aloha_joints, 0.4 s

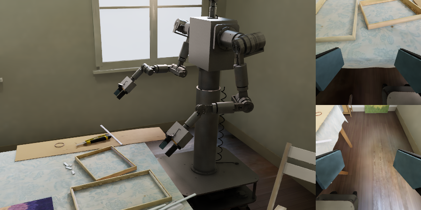R joints 110 -89 71 78 -9 -52 -157, 532 -396 135, 73 1 -68, 1 -100 0, 82. L joints -78 -89 107 -99 22 44 -24, 469 407 82, 73 2 -69, 0 -100 -3, 82. Torso joints 119. Base. Camera 1001 1777 864, -32 -88 -34, -94 34 0
[-1.361, -1.559, 1.865, -1.729, 0.384, 0.766, -0.423, 1.00, 1.914, -1.551, 1.243, 1.360, -0.160, -0.902, -2.741, 1.00, 0.119, 0.000, 0.000, 0.000]

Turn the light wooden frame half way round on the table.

[-1.360, -1.559, 1.865, -1.729, 0.384, 0.766, -0.423, 1.00, 1.914, -1.551, 1.243, 1.360, -0.160, -0.902, -2.741, 1.00, 0.119, 0.020, -0.005, 0.000]
